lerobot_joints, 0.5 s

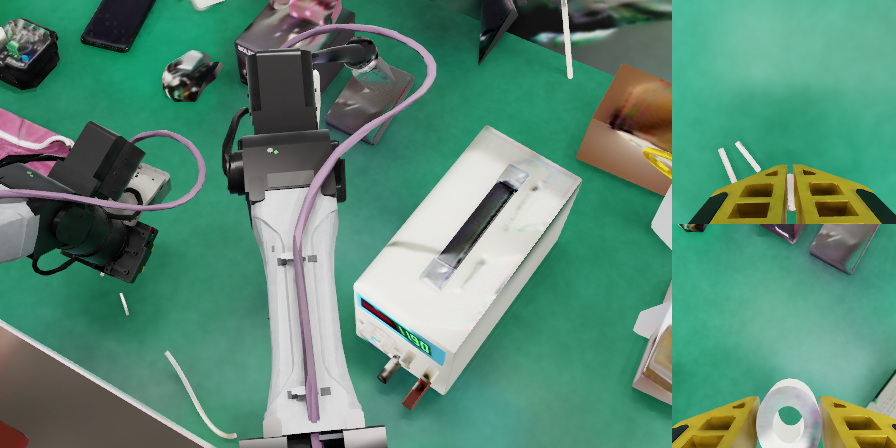R joints 35 121 120 -57 2 2, 436 66 203, 46 27 -84, 52 -85 1, 31. L joints -1 89 51 -35 -2 -5, 317 231 56, 31 3 -95, 8 -100 0, 3. Camera 45 -201 947, 42 23 -88, 49 -87 0
{"right_j1.pos": 35.0, "right_j2.pos": 120.6, "right_j3.pos": 119.7, "right_j4.pos": -56.9, "right_j5.pos": 2.4, "right_j6.pos": 2.5, "right_grip.pos": 33, "left_j1.pos": -0.9, "left_j2.pos": 88.6, "left_j3.pos": 51.0, "left_j4.pos": -34.5, "left_j5.pos": -1.6, "left_j6.pos": -4.8, "left_grip.pos": 3}

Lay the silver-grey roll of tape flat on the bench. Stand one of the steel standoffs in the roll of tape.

{"right_j1.pos": 40.4, "right_j2.pos": 136.0, "right_j3.pos": 116.0, "right_j4.pos": -41.4, "right_j5.pos": -2.3, "right_j6.pos": -4.0, "right_grip.pos": 20, "left_j1.pos": 2.9, "left_j2.pos": 71.3, "left_j3.pos": 31.7, "left_j4.pos": -11.8, "left_j5.pos": 5.8, "left_j6.pos": 8.1, "left_grip.pos": 0}
